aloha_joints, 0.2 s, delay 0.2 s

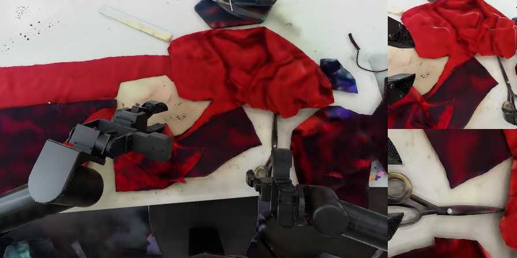R joints -8 -63 60 -140 -100 16 -76, 199 -170 28, 26 0 -97, 0 -100 0, 73. L joints -26 69 -37 -151 -4 52 -59, 356 142 220, 29 -42 -86, -91 15 -38, 40. Camera 261 57 1010, 8 0 -100, 0 -100 0
[-0.451, 1.198, -0.643, -2.631, -0.078, 0.905, -1.024, 0.38, -0.132, -1.104, 1.055, -2.435, -1.751, 0.278, -1.327, 0.69]

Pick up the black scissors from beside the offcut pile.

[-0.451, 1.198, -0.643, -2.631, -0.078, 0.905, -1.024, 0.39, -0.124, -1.086, 1.070, -2.391, -1.717, 0.285, -1.295, 0.32]
